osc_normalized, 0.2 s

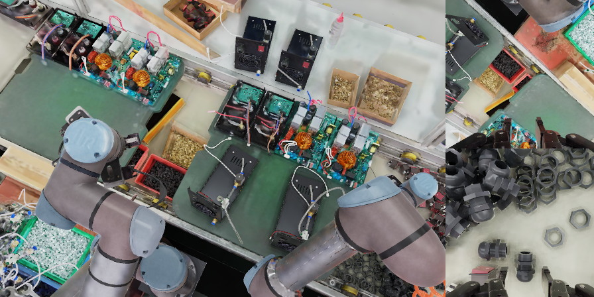R 511 -381 46, 1 0 -100, -23 97 0, 43. L 188 395 569, 28 24 -93, -65 76 0, 31. Camera -61 -2 1487, 36 16 -92, 41 -91 0

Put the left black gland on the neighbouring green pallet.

[0.001, 0.000, -0.057, 0.000, 0.000, 0.000, 0.02, 0.000, 0.000, 0.000, 0.000, 0.000, 0.000, 0.29]
